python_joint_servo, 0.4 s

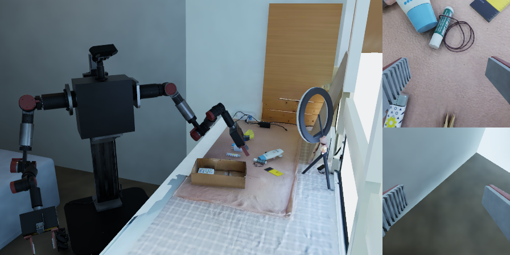R joints 112 -78 -86 -76 17 53 -8, 607 -390 -91, 74 2 -68, 0 -100 -3, 70. L joints -103 -59 86 -116 -5 113 -54, 443 691 74, 25 45 -86, 85 -52 -2, 70. Torso joints 441. Base. Head 28 46. Camera 1875 -318 843, -85 40 -34, 42 91 0
right.servo_j([1.958, -1.365, -1.496, -1.334, 0.300, 0.919, -0.147])
right.gripper.move(0.070)
left.servo_j([-1.803, -1.024, 1.500, -2.023, -0.088, 1.977, -0.943])
left.gripper.move(0.070)
torso.move(0.441)
base.move(0.000, 0.000, 0.000)
head.move(0.489, 0.801)

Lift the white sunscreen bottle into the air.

left.servo_j([-1.958, -0.972, 1.498, -1.654, -0.023, 1.829, -1.023])
